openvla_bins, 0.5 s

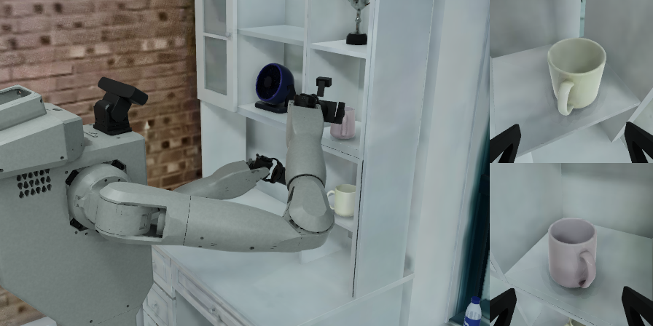R 273 -163 1857, 48 -1 88, 86 17 -47, 88. L 241 86 2003, 89 34 32, 20 34 -92, 89. Base. Camera 1133, 0 -94 -34

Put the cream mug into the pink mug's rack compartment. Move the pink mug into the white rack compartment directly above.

129 129 127 128 129 128 255 128 131 128 128 128 129 255 128 128 128
